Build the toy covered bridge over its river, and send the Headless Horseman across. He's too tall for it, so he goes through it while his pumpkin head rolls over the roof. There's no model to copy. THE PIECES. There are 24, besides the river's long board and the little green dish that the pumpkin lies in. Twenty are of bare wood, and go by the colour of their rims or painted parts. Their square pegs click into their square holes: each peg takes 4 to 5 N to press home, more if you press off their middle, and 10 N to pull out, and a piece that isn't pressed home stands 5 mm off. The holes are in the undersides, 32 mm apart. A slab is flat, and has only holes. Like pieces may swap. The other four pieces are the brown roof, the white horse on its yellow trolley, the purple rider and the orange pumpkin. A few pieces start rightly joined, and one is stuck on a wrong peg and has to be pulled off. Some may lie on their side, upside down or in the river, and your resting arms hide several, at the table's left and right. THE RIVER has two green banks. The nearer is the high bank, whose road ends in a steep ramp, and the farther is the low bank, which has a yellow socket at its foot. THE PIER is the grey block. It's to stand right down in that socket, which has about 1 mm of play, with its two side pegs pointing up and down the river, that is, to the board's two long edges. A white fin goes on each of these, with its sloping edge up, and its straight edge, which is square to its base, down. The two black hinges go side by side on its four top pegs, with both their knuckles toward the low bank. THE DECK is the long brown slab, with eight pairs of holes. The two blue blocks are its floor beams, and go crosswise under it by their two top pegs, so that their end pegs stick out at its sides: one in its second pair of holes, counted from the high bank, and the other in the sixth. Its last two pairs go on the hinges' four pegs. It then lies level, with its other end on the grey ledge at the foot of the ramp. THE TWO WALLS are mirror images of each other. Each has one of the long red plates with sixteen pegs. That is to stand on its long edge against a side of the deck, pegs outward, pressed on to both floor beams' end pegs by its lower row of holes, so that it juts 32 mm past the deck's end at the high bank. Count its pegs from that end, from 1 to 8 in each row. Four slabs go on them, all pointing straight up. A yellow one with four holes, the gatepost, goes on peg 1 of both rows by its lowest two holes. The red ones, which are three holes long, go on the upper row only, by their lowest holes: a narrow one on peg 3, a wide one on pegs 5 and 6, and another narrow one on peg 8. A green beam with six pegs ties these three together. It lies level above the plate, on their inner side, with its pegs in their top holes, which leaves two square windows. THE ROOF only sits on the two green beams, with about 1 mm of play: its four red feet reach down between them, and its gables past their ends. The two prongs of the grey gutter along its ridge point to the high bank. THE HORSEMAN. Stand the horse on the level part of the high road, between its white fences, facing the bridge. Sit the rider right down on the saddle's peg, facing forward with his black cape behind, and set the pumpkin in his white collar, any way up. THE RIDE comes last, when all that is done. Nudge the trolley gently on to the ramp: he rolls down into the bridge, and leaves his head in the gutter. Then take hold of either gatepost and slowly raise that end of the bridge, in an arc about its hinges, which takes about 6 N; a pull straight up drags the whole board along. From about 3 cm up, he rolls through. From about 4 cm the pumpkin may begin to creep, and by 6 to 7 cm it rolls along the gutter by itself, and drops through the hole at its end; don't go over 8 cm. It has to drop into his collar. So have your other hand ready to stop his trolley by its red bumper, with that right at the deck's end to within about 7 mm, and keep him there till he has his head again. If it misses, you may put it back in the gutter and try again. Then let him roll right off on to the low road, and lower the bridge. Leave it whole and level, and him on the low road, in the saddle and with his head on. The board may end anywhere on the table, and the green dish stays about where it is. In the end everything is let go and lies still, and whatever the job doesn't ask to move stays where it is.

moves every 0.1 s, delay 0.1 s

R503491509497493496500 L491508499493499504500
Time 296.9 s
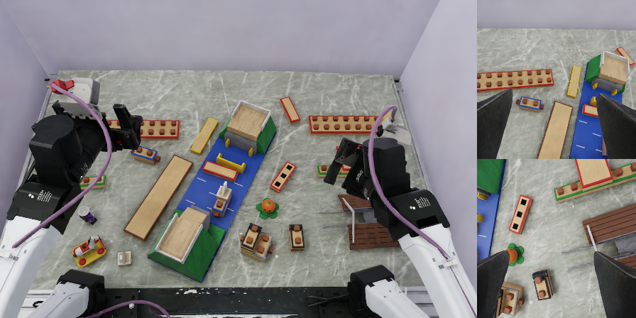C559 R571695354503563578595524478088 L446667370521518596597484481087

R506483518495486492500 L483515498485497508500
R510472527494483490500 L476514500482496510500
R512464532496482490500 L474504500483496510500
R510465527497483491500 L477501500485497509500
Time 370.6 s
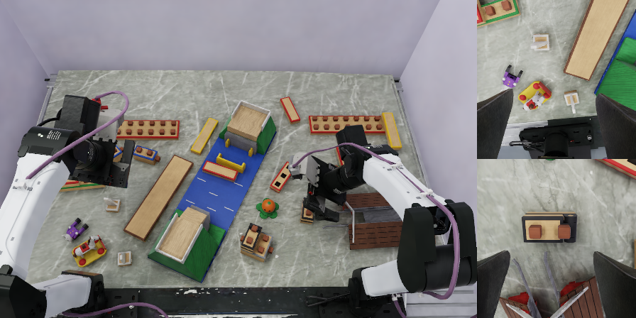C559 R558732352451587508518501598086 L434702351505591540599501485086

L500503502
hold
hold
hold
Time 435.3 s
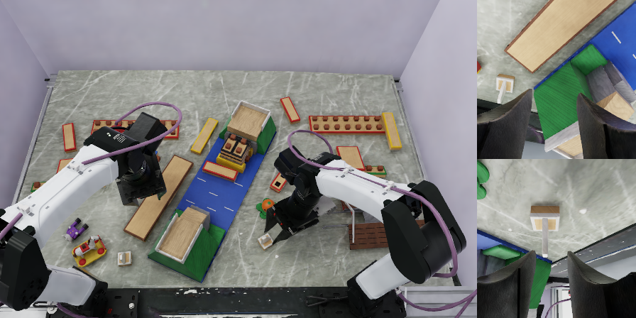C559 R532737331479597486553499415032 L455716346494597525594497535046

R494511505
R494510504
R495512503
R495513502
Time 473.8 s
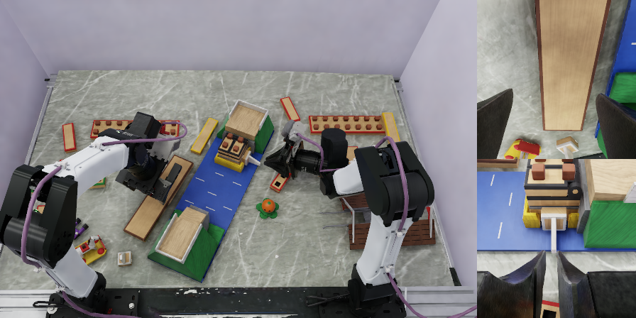C559 R527733385411525538539501592012 L452737361511597520590498457086

L516501508504501499500
L514501507503500499500
L511499507503499499500
L507498507503499499500
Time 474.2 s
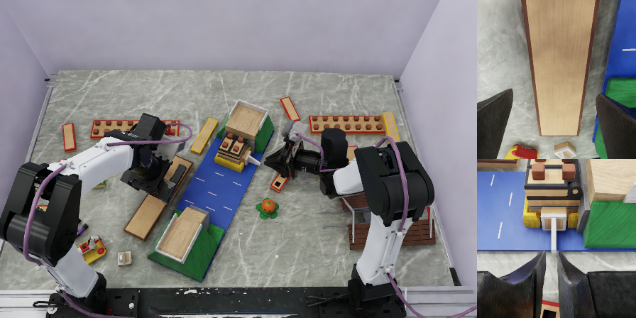C559 R527733385411525538539501592012 L455738361512597520589498455086

L506497507503499499500
L506497507503499499500
L506497507503499499500
L506497506503499499500
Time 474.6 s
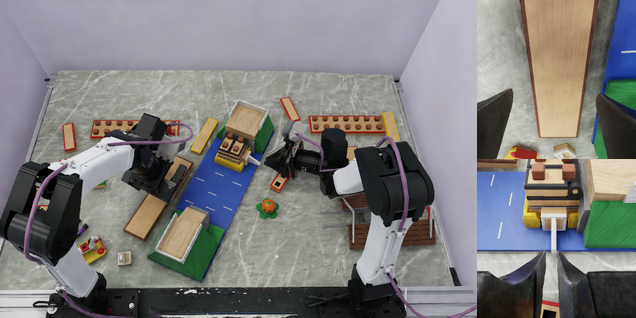C559 R527733385411525538539501592012 L455738361513597521589498455086

L504497505
L503497504
L501497503
L500497503
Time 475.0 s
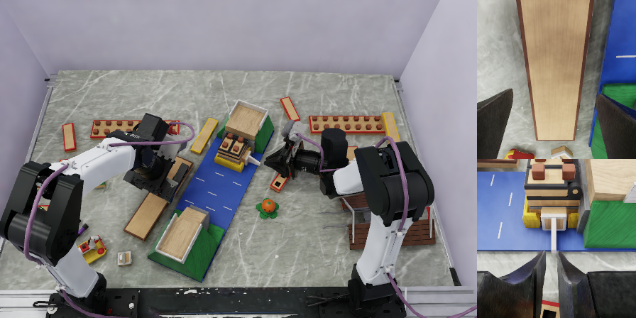C559 R527733385411525538539501592012 L456738362513597522590498456086

L500498502
L500498502
L500498502
L500498502
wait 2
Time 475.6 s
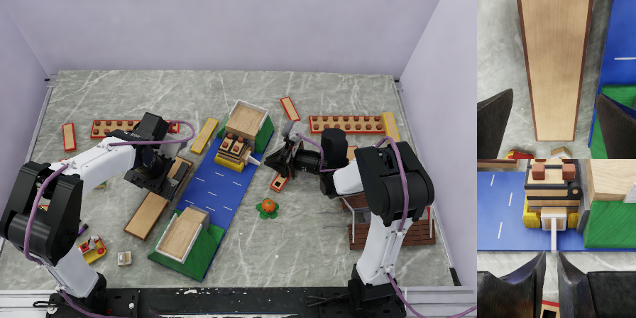C559 R527733385411525538539501592012 L457738363514596523590498456086

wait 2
L500507500
L500512500
L500515501
L500515499
L499516496
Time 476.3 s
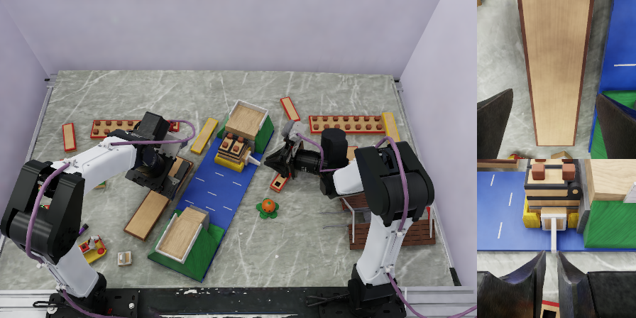C559 R527733385411525538539501592012 L457739365514596525590498456086

L498517494
L498518493497500501500
L498519493497500501500
L499519494497500501500
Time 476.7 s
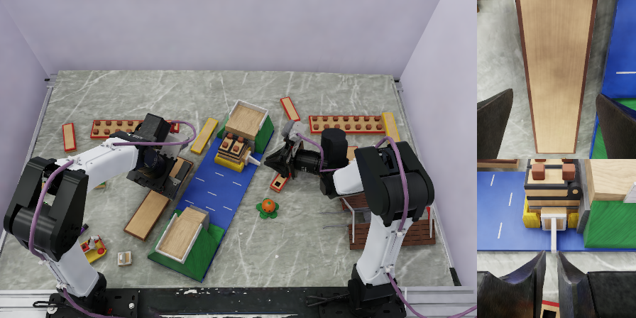C559 R527733385411525538539501592012 L457741365514596525590498456086

L499517493
L498514493
L498511492
L498509492
